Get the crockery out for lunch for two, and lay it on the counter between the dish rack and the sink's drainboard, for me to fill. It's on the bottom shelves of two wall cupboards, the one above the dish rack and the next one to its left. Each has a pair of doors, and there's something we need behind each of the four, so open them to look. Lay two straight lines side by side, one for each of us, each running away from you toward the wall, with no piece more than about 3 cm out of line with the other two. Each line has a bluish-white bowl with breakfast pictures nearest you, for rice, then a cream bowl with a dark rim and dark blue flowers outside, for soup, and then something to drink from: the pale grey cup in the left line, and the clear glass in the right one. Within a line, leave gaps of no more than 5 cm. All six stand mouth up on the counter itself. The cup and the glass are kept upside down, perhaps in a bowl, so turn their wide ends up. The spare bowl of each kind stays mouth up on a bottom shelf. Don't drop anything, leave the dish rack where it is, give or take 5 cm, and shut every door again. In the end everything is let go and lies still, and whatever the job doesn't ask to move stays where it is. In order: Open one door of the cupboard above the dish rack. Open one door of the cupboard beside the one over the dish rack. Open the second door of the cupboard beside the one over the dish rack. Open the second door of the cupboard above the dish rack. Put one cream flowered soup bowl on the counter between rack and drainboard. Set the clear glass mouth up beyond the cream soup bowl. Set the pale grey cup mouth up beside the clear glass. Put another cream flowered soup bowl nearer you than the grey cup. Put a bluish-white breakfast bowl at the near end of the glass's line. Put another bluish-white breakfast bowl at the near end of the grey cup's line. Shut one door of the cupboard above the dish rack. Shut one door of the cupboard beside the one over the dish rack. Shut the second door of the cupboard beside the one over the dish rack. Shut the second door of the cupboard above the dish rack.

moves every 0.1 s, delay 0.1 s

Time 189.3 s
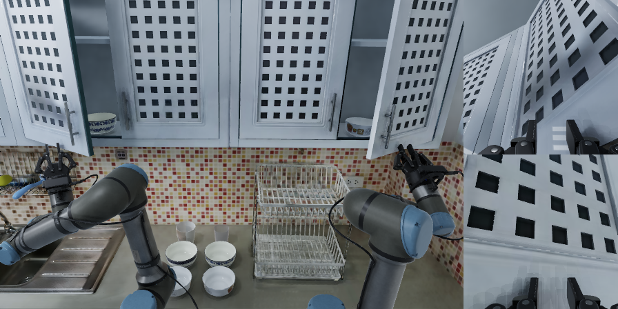C522 R661602528496445584600500505031 L336601525476416548590500544031

R492499514495497499500 L509500514497504499500
R492499514496497499500 L509499515497504499500
R492499514496497499500 L509500515497504499500
R492500515496497500500 L510499515497504499500
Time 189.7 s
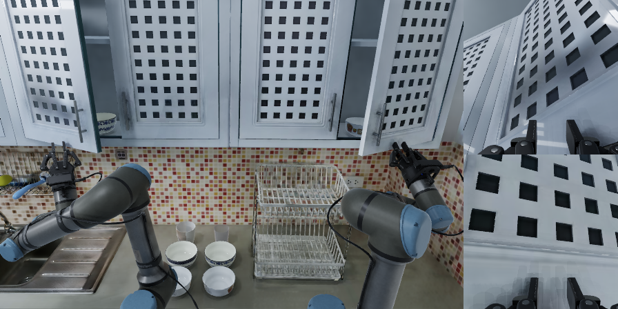C522 R658601533492450586600500509031 L339601530477418552592500540031

R492500514496497500500 L509499514497504499500
R492499515497497500500 L509499515496504499500
R493499515497497500500 L507500516496504499500
R494499515497496499500 L507499516496504499500
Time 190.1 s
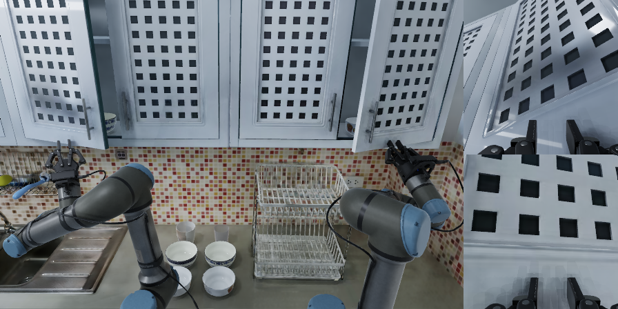C522 R656602538489454588599500512031 L341601536478420557593500535031

R495500515497496499500 L507499516496504499500
R496500515497496499500 L506500515496503499500
R496501515498497500500 L507499515496503499500
R497501510 L505499510498502500500
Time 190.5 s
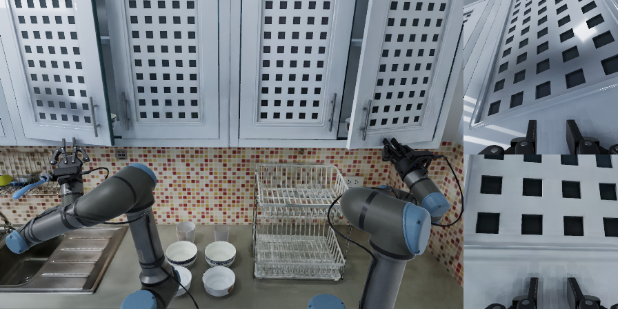C522 R654601543485458589599500517031 L343601541479424561595500531031

R497500509499498500500 L504499510498502500500
R498500509498497500500 L503499509498502500500
R498500511497496500500 L502500511497503499500
R498500510498497500500 L502500510497502499500
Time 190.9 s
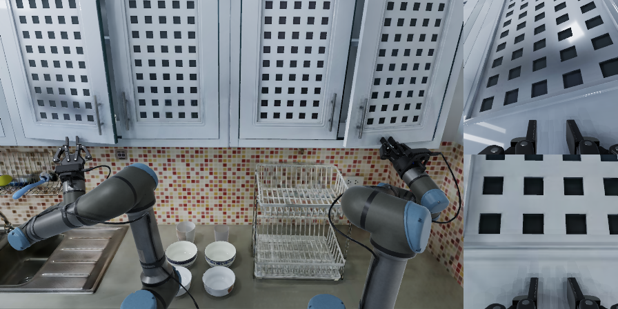C522 R653601547482459590598500520031 L345601545481426564596500529031

R498500508498498500500 L502500509497502500500
R498500507499498499500 L502500508
R499500507499498499500 L502499507498502500500
R499500507499498500500 L501500507
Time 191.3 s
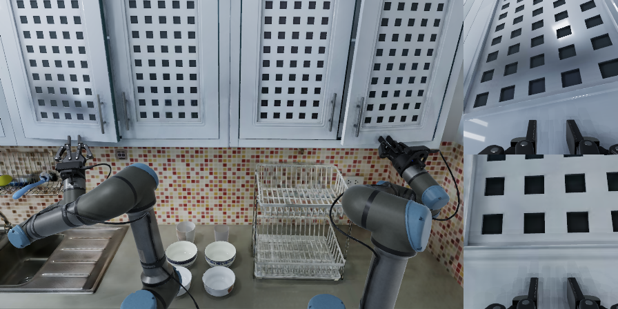C522 R652601550479461590597500523031 L345601548482428567596500527031

R499500506499498500500 L501500507498502499500
R499500505 L501500506
R499500505499498500500 L501500505
R498500504 L501500504499501500500
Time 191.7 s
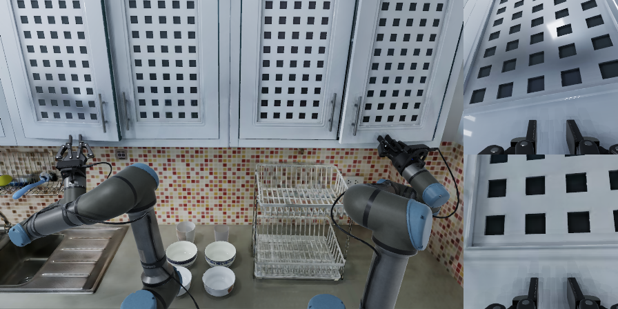C522 R652601552477462590597500525031 L346601550482429568597500525031

R499500504 L501500504
R499500503499499500500 L500500504
R499500503 L500500504499501500500
R499500503 L500500503
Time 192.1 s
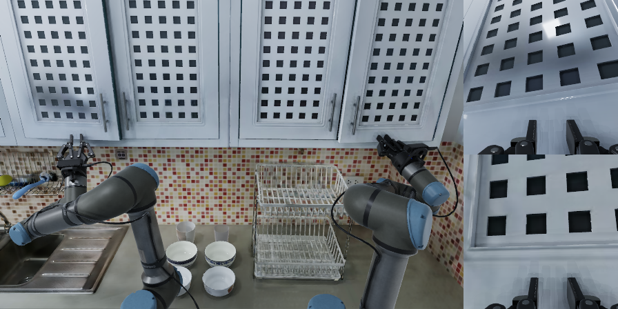C522 R652601553476463590597500526031 L346601551483430569597500524031

R500501503500499500500 L501500504
R500501503 L500500502
R499500503 L500500503499500500500
R499500502499499500500 L500500502
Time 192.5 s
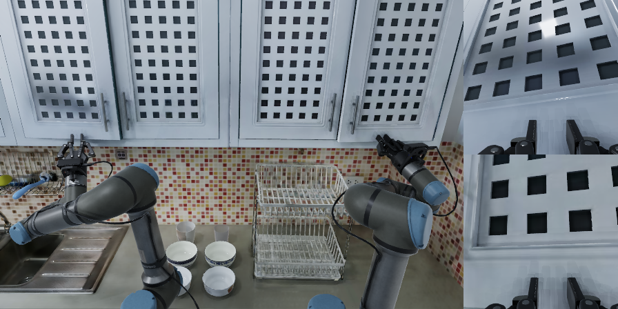C522 R651602554475464590596500527031 L346601552483430570597500523031

R499500503 L500500503498501500500
R499500503 L501499503
R500500503500499499500 L501499503
R500500503 L501499503
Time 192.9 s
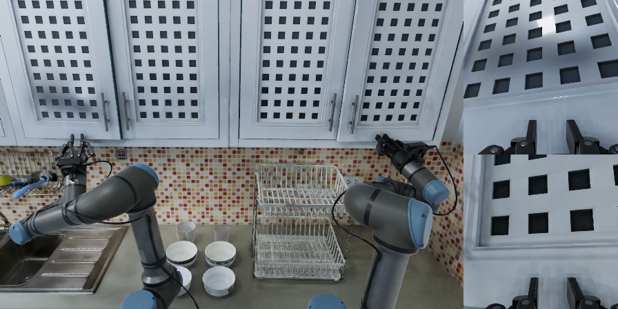C522 R651601555474464590596501528031 L346601553484432571597500523031

R500500502 L500499503500501500500
L500499502
hold
hold
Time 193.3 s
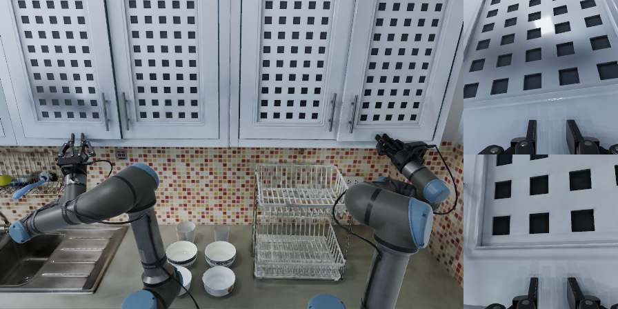C522 R651601555473464589596500529031 L346601554484432571598500522031

hold
R500500503 L500500502
R500500505 L500500503
R500500506 L500500504
R500500504 L500500503
R500500503 L500500502
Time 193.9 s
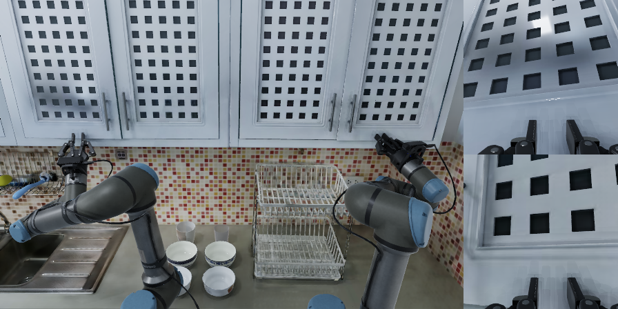C522 R651601557473464589596500529031 L346601555484432571598500522031

L499500502
hold
hold
R500500495 L500500495
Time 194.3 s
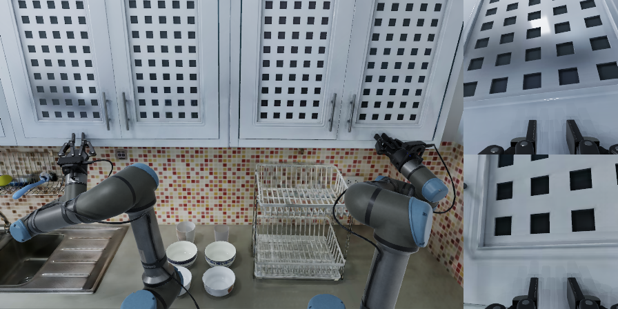C522 R651601557473464589596500529031 L346601555484432571598500522031

R500500490 L500500490
R500500486 L500500486
R499500487 L500500487
R499500488 L500500489
R499500490 L500500492
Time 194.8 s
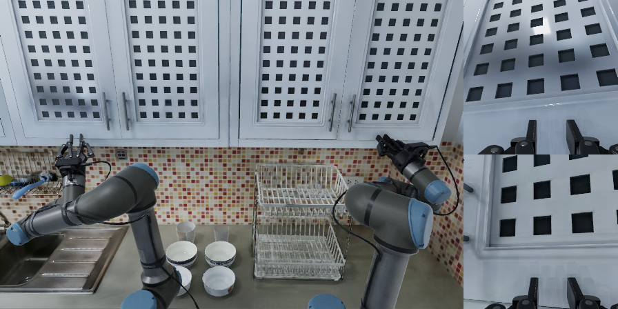C522 R651602553473464590596500529031 L346601551484432571598500522031

R499499491 L501500493
R499499492 L501500492
R499499491 L501500492
R499500492 L500500493
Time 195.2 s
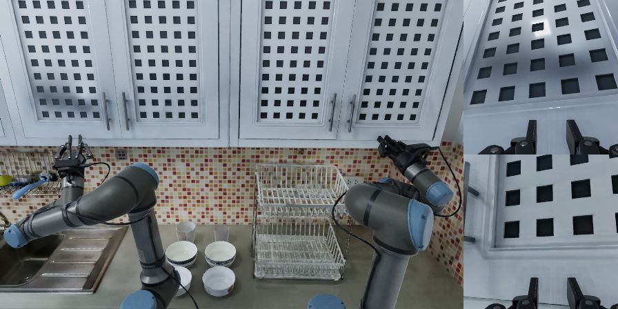C522 R651602551473464589596500529031 L346601548484432571598500522031

R499500493 L500500494
R499500494 L500500494
R499499493 L501500495
R499499495 L501500497
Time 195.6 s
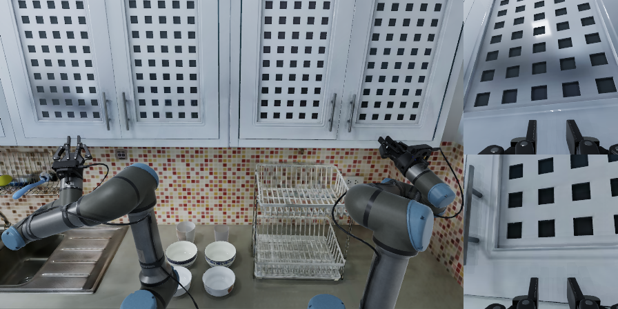C522 R651602548473464589596500529031 L346601546484432571598500522031

R499495493 L501495495
R499490491 L500491492
R499489491 L500490491
R499493495 L500494495
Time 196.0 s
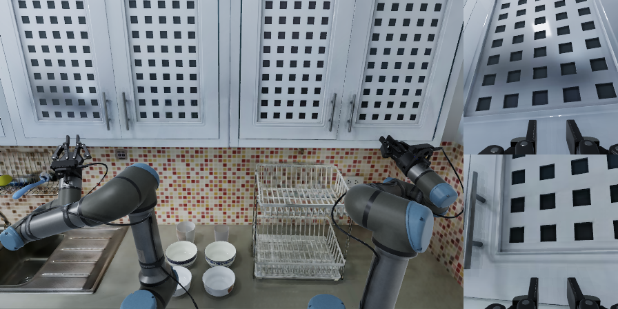C522 R651600546473464590596500529031 L346599544484432571598500522031

R500498498 L501498499
hold
hold
hold
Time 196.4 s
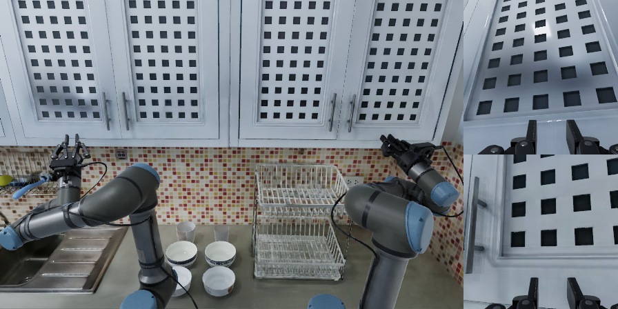C522 R651599545473464589596500529031 L346599543484432571598500522031

hold
hold
hold
hold
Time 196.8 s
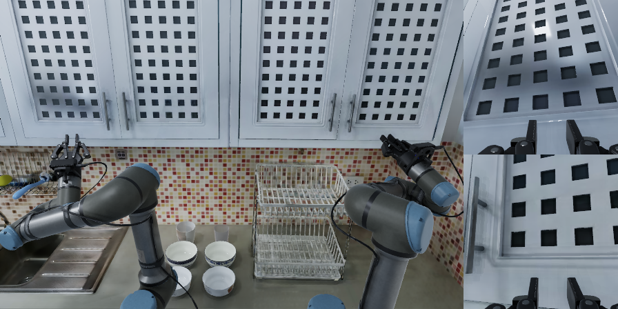C522 R651599545473464589596500529031 L346599543484432571598500522031

hold
hold
hold
hold
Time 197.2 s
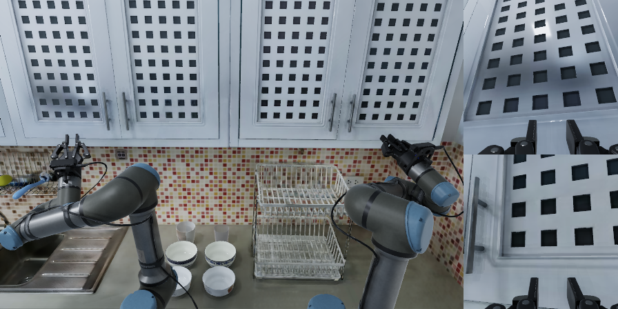C522 R651599545473464589596500529031 L346598543484432571598500522031

hold
hold
hold
hold
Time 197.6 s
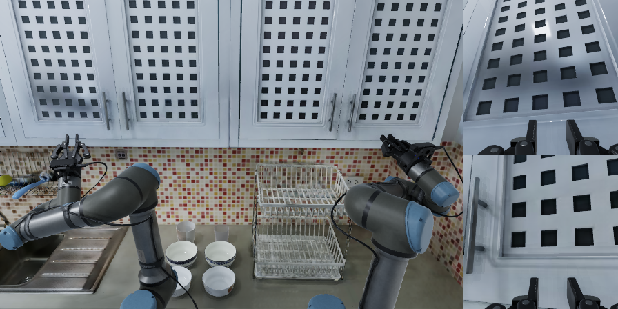C522 R651599545473464589596500529031 L346598543484432571598500522031

done
